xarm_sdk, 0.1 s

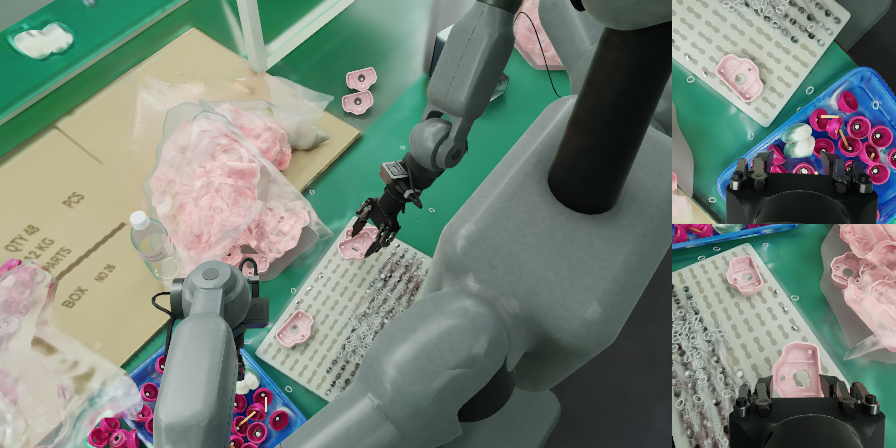R 313 -50 74, 18 47 -87, 93 -36 0, 55. L 313 308 133, 0 0 -100, -70 71 0, 58. Camera -13 417 1108, 33 -39 -86, -77 -64 0
right.set_servo_cartesian([312.9, -49.8, 74.2, 179.8, -30.1, 69.1])
right.set_gripper_position(521)
left.set_servo_cartesian([313.1, 308.2, 133.1, 179.8, 0.1, -135.3])
left.set_gripper_position(550)

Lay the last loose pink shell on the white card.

right.set_servo_cartesian([297.4, -38.1, 68.9, 180.4, -29.9, 71.2])
right.set_gripper_position(135)
left.set_servo_cartesian([313.1, 308.3, 133.2, 179.9, 0.2, -135.3])
left.set_gripper_position(557)
